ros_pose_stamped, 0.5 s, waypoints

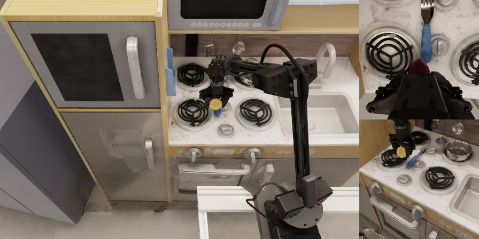R 347 130 75, -1 0 -100, 4 -100 0, 38. Camera -195 255 767, 57 -2 -82, -3 -100 0
pose: {position: {x: 0.3465, y: 0.1304, z: 0.0748}, orientation: {x: 1.000, y: 0.020, z: -0.007, w: 0.002}}
gripper: {position: 0.0379}

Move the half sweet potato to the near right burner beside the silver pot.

pose: {position: {x: 0.3479, y: 0.0103, z: 0.0639}, orientation: {x: 1.000, y: 0.008, z: -0.005, w: 0.000}}
gripper: {position: 0.0344}
